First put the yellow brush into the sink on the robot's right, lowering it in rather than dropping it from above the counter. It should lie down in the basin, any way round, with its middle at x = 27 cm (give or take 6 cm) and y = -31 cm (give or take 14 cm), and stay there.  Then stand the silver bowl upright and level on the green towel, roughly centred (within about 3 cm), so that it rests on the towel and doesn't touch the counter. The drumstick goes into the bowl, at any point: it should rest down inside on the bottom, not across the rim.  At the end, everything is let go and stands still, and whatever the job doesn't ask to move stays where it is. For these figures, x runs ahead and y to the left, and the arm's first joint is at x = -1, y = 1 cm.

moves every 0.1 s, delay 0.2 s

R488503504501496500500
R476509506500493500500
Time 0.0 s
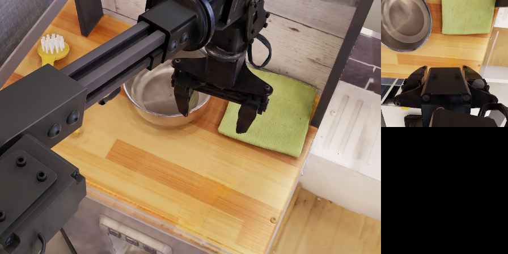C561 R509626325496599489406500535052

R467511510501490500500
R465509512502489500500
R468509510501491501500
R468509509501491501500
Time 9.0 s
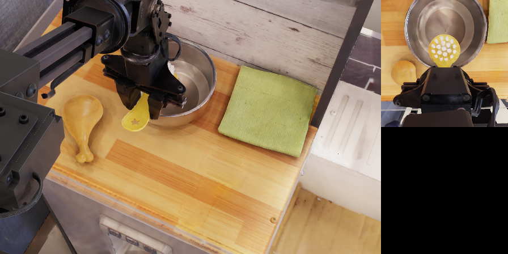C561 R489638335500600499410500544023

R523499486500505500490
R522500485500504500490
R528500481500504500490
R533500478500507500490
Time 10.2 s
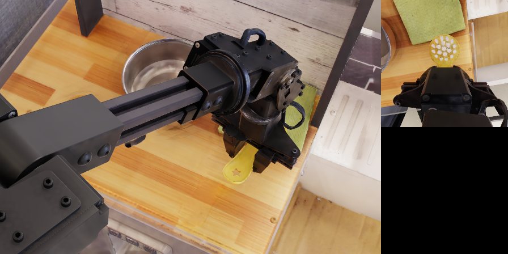C561 R519637318501600501420500559023

R522501484500504501490
R520502484499504501490
R526501481499504501490
R531502478500505501490
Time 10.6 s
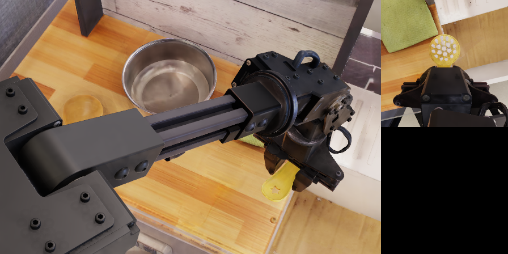C561 R529637313502600502423501564023

R531510476500506501490
R528517478499505502490
R523518482499504502490
R515525487
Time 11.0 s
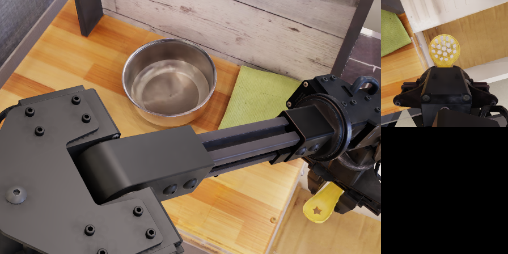C561 R541639307502600501427501569023

R509533492
R505529495
R501530497
R501534497
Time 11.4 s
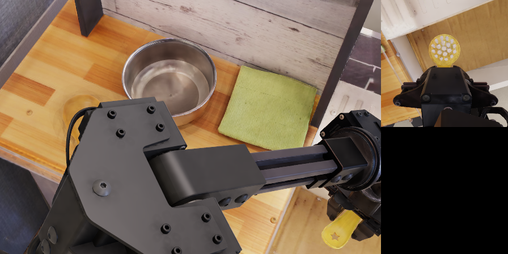C561 R546649303501600500429500571023

R500524498
R498524497
R500526498
R499521497
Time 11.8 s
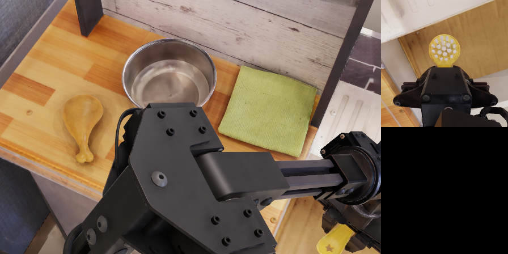C561 R547659303501600500429501571023

R498519497
R500517497
R500516497
R500513498
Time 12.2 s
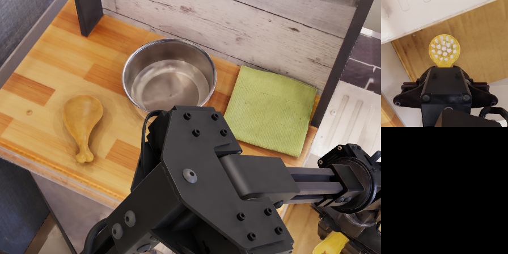C561 R547666303501600500429501571023

R501510498
R500510498
R500509498
R500509498
